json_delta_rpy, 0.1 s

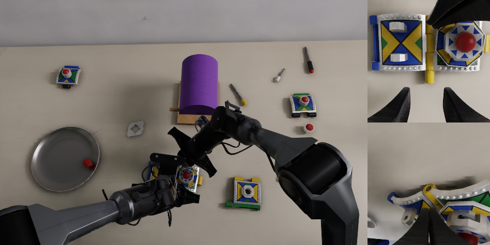R 271 36 48, -20 53 -82, -66 -69 -29, 0. L 187 62 66, 24 -1 -97, -16 -99 -2, 34. Camera 10 -1 872, 43 3 -90, 1 -100 -3

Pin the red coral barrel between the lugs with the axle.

{"left": {"grip": 0.35}}
